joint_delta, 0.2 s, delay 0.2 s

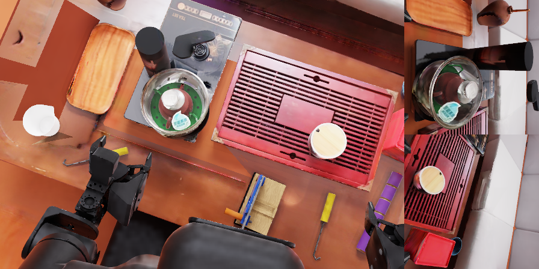R joints 58 -7 -42 -158 -22 48 31, 256 -340 303, 79 19 -59, 24 -97 0, 105. L joints 60 13 5 -143 9 29 -1, 265 235 175, 81 -11 -58, -15 -99 -2, 105. Camera 156 37 1252, 15 3 -99, 21 -98 0

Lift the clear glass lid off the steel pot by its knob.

L422533483500564585533500
